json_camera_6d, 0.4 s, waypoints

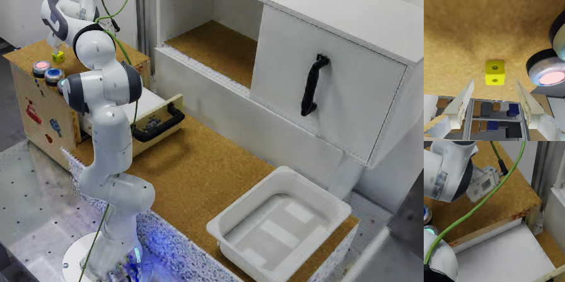R -575 -353 1846, -49 48 72, -46 56 -69, 64. Camera 1267, 6 -75 -66
{"arm": {"position": [-0.575, -0.353, 1.846], "rotation": [0.736, 0.675, 0.050, -0.463, 0.556, -0.690], "gripper": 0.064}}

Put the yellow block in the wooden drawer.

{"arm": {"position": [-0.599, -0.335, 1.874], "rotation": [0.736, 0.675, 0.051, -0.463, 0.558, -0.689], "gripper": 0.064}}
